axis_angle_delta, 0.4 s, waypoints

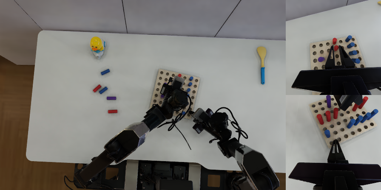R 294 -99 27, 47 62 -62, 81 -59 2, 0. L 421 -29 51, 76 -27 -59, -31 -95 2, 18. Camera 177 103 1302, 14 1 -99, 7 -100 0

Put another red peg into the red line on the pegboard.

right position: 0.0 0.0 -0.2; rotation: -0.43 0.89 0.19 1.3
left position: -0.5 1.5 2.3; rotation: -0.74 0.48 0.47 5.0; gripper: 1.7
